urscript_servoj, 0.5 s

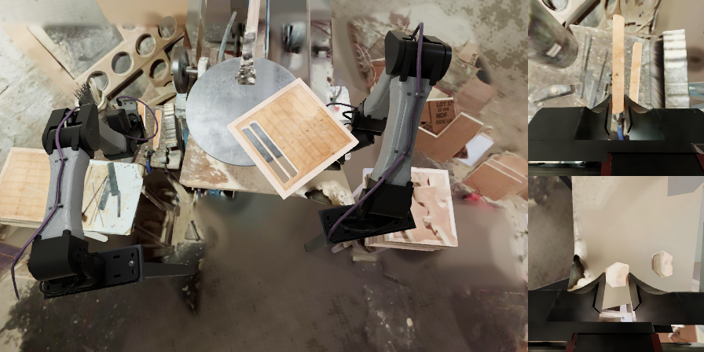R joints -20 154 53 -5 -44 -98, 233 -300 -229, 5 71 -70, 95 -25 -18, 44. L joints 0 188 103 42 -1 4, 511 315 -350, 72 1 -69, -4 -100 -6, 21. Camera -64 -56 702, 29 -6 -96, -18 -98 0
servoj([-0.3477, 2.6914, 0.9337, -0.0846, -0.7597, -1.7028]) # right
rq_move(125) # right
servoj([0.0076, 3.2865, 1.7892, 0.7356, -0.0110, 0.0778]) # left
rq_move(192) # left

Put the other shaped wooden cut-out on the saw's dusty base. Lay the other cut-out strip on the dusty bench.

servoj([-0.2803, 2.7130, 0.9958, -0.0929, -0.6827, -1.8171]) # right
rq_move(255) # right
servoj([0.0061, 3.4581, 2.0314, 0.6273, 0.0194, 0.0930]) # left
rq_move(255) # left
